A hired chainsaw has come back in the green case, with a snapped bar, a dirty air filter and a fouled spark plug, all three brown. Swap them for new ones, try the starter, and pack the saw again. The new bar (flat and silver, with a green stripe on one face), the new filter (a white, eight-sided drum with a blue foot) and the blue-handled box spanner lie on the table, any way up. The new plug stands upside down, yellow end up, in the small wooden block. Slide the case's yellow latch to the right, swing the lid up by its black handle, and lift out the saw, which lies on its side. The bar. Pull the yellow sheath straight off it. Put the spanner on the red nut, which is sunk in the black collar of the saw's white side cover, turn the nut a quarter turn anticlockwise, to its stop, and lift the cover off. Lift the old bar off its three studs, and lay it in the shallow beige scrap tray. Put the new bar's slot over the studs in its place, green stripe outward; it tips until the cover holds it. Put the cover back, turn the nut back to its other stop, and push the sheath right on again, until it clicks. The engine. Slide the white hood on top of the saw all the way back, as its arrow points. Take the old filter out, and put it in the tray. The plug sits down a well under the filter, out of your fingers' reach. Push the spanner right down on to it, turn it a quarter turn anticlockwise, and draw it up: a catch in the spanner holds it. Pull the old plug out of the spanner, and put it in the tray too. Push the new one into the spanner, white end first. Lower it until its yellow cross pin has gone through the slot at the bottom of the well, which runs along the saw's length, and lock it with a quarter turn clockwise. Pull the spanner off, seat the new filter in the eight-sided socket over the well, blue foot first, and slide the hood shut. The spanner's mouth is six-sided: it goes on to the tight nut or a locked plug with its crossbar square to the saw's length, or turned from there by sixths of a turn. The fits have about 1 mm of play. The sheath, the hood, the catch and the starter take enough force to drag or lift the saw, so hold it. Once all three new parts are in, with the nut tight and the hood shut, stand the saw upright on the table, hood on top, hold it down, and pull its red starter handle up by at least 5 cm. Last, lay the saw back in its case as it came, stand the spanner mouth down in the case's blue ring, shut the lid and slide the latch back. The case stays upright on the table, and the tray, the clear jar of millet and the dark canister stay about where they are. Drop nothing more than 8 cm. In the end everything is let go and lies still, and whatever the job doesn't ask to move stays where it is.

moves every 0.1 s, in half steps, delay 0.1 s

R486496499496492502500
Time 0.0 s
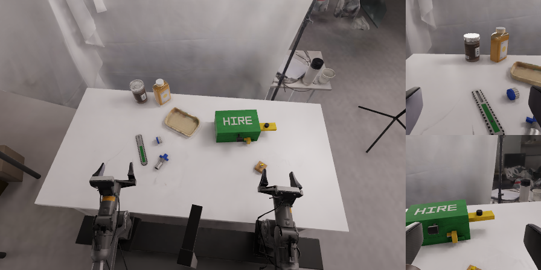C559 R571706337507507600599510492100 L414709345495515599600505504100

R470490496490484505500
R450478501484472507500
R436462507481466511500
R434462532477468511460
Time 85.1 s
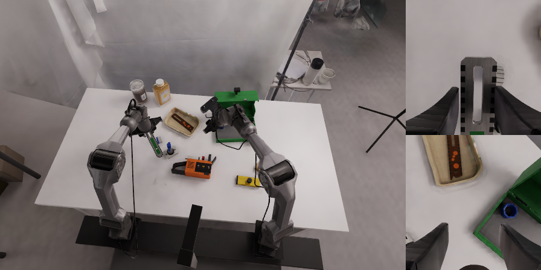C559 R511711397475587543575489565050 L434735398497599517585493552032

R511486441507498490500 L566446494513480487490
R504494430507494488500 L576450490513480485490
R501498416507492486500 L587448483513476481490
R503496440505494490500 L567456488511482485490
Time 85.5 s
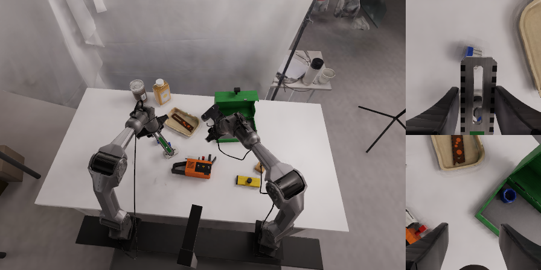C559 R513709386480587545574483565050 L444731395500598520578487562032

R491506444505490490500 L565466484509480483490
R477516439505486488500 L573474478509478481490
R468526428505482486500 L585478471509476479490
R477518447503486490500 L569478482509482483490
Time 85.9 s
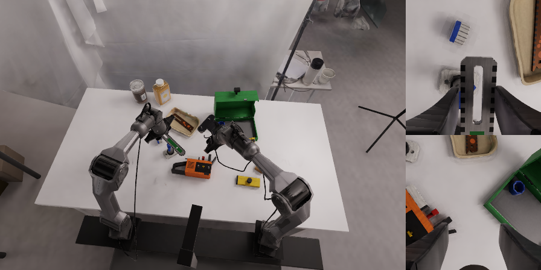C559 R510710375483587545568477570050 L454729391503598521569482570032

R474520457503486490500 L563486485509484483490
R470520466503486490500 L559492485509486483490
R470524466501486490500 L555496487509486483490
R472524469502488492500 L553494489509488483490
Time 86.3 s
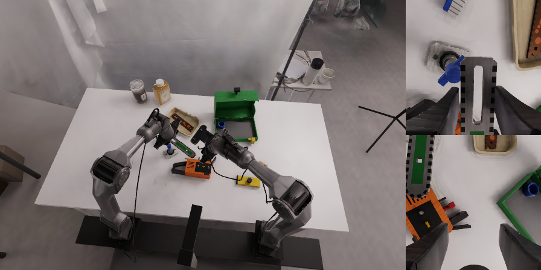C559 R504713367484588545559472576050 L463731386507597522560478577032

R479526475500490492500 L546488493509490485490
R485524481500494494500 L538484496509492487490
R489522485500494494500 L534484498509494487490
R491520486500494494500 L530484500509496489490
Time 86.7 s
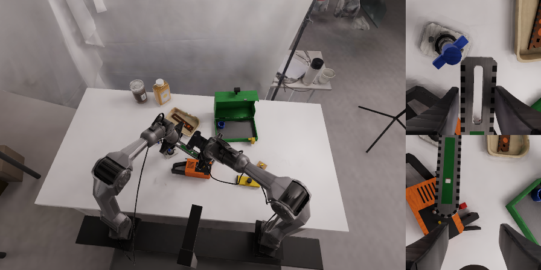C559 R501715364484588544555471578050 L467733384509597523555476580032

R491520488500494494500 L530484500509496489490
R491520488500494494500 L530484500509498489490
R491520488500494494500 L530484502509498489490
R491520488500496494500 L528484502508498492490
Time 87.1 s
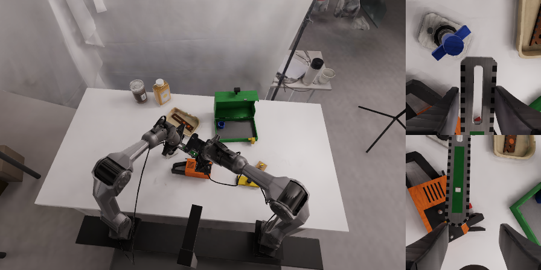C559 R499717362485589543552470580050 L469735382510597524552474581032

R495518490 L524482505508498492490
R500514494 L520480505508500492490
R502512496 L518480507508500494490
R504512498 L517478509508500494490
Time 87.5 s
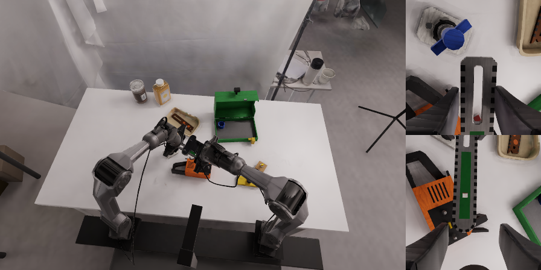C559 R498718361485589543551470580050 L470735382511596524551474582032

R504512498 L519478509508500494490
R504512498 L519478509508502494490
R502510498 L517478509508502494490
R500506498 L510480507508502496490
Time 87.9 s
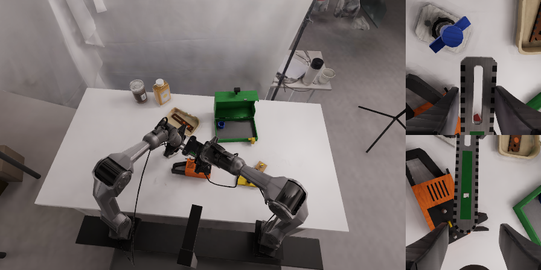C559 R498719361486589543551469580050 L471735382512596525551473582032

L508486506506500496490
L504492504
hold
hold
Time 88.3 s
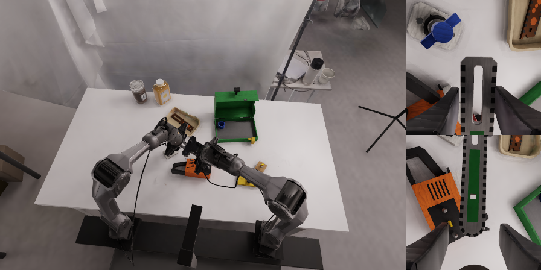C559 R498719361486589543551469580050 L472733382514595527550469581032

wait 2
R498514508
R499530516502502500500
R497542522
R495546522
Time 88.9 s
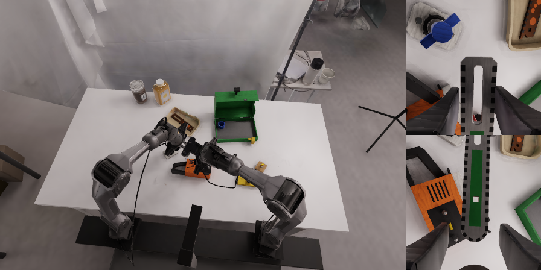C559 R497723362486589543550469580050 L472733382514595527550469581032

R497540522
R499534522502502502500
R503520518
R503508512
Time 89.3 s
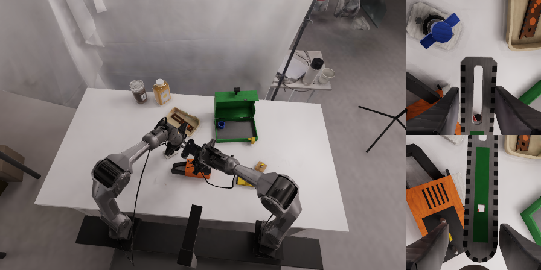C559 R496729364486589544550468581050 L472733383514595528550469581032

R504500508
R504498508
R506498508
R506498506
R504498506500502502460
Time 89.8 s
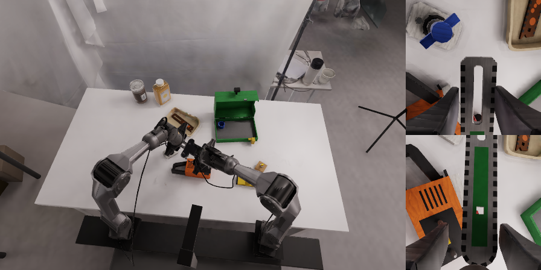C559 R496730365486589544551468580050 L472733383514595528550469581032

R502498502500502502460
R500498502500502500466
R500500500500502500469
R500500500500502500469
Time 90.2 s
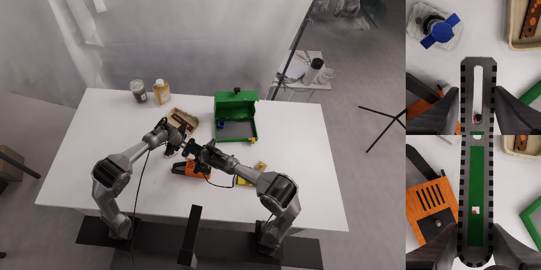C559 R497730366486588544551468580032 L472733382514595527551469581032

R500500500500502500469
L500502500500500500518
L500500500500500500518
L500502500498500502514
hold
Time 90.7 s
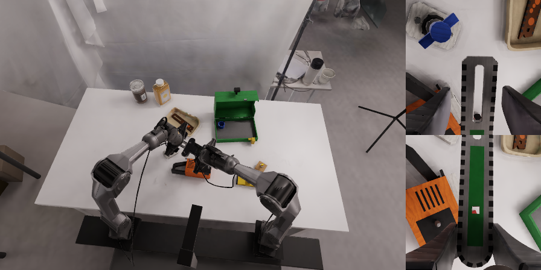C559 R497730366486588544553468579032 L472732383514595528550468581048

hold
L496506496
L496506496
L493480488
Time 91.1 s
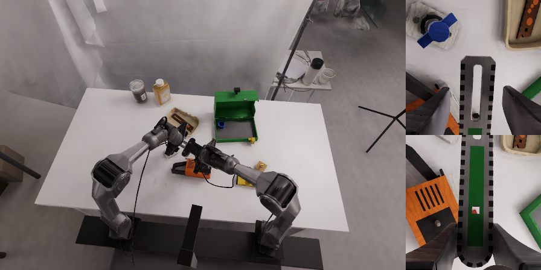C559 R497730366487589544553468579032 L472732383514595528550469581048

L491452482
L489440481
L491438478
R526494499494496496490 L485468487506506506500
